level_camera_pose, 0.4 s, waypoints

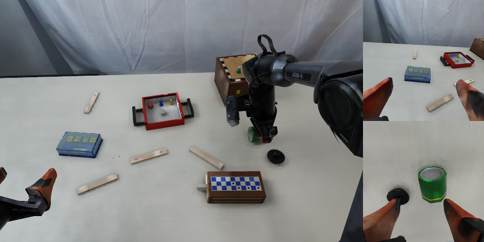R 218 518 444, 27 96 5, 11 -9 99, 63. L -321 414 243, 9 25 96, 100 -6 -8, 100. Camera 592, -2 73 68, 100 3 0
R555630361527596505511491599063 L420603311509525596600494492100

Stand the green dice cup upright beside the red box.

R554633366535594500495502600063
